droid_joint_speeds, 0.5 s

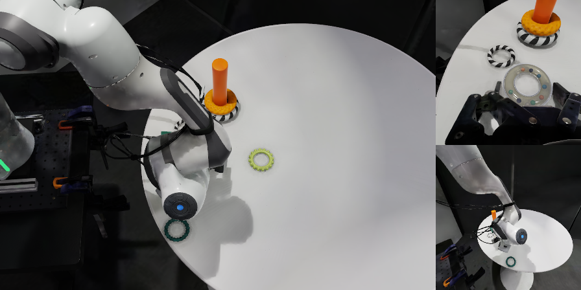R joints -17 36 -6 -122 65 119 25, 498 -44 11, 13 75 -65, 98 -17 0, 88. Camera 494 -744 1210, 4 51 -86, 100 -8 0

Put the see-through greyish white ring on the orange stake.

[-0.01, 0.01, 0.00, 0.01, -0.01, -0.01, 0.00, 0.45]
